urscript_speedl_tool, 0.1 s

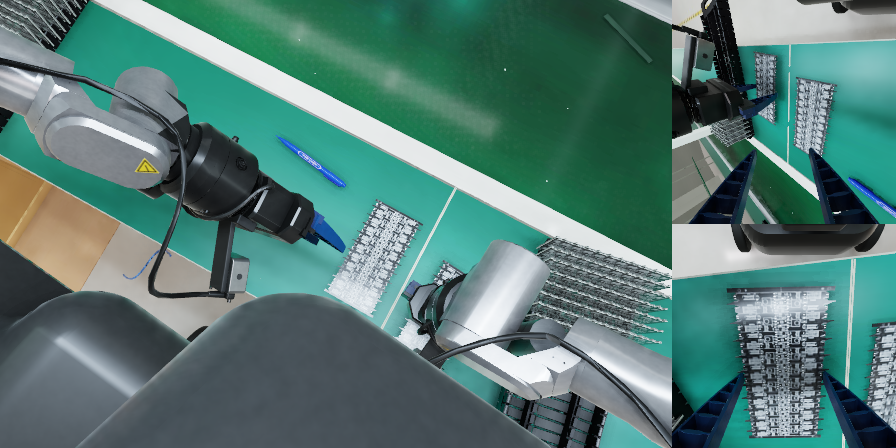R 152 857 50, 0 100 0, -83 0 55, 76. L -15 741 145, 65 70 -31, -62 72 31, 51. Camera 880, 0 98 22, 100 0 0

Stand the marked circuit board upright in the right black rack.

speedl(in_tool([0.008, 0.007, -0.059, -0.07, 0.03, 0.66]), a=5) # right
rq_move(104) # right
speedl(in_tool([0.040, -0.033, 0.026, 0.73, -0.13, -0.03]), a=5) # left
rq_move(140) # left
